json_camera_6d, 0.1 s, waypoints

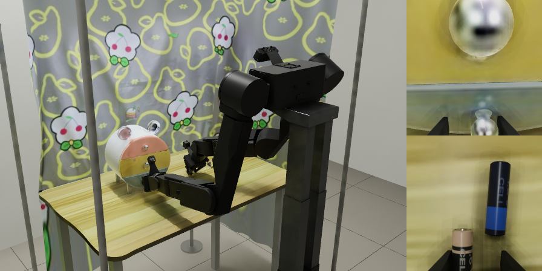R -53 165 2071, -25 71 65, 81 -21 54, 34. L -236 193 1880, -50 7 87, 85 -17 50, 33. Camera 878, 0 -94 -34
{"right": {"position": [-0.053, 0.165, 2.071], "rotation": [-0.527, -0.669, 0.525, 0.812, -0.212, 0.544], "gripper": 0.034}, "left": {"position": [-0.236, 0.193, 1.880], "rotation": [-0.178, -0.984, -0.023, 0.850, -0.166, 0.500], "gripper": 0.033}}

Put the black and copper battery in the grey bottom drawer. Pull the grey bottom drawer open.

{"right": {"position": [-0.057, 0.169, 2.066], "rotation": [-0.520, -0.664, 0.537, 0.814, -0.195, 0.547], "gripper": 0.033}, "left": {"position": [-0.233, 0.192, 1.882], "rotation": [-0.190, -0.981, -0.029, 0.845, -0.178, 0.504], "gripper": 0.032}}
